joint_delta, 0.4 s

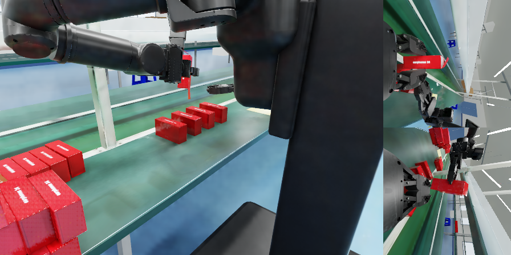R joints 95 -99 -21 -109 -42 -66 -11, 297 -208 141, 66 75 -6, 75 -66 -8, 0. L joints 98 133 65 -137 66 -3 38, 348 -109 217, 53 -81 -25, -84 -54 -4, 40. Camera -286 584 375, 60 -70 -38, -76 -65 1

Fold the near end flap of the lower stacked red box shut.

R557472483504508459436500 L549565530526523462583460
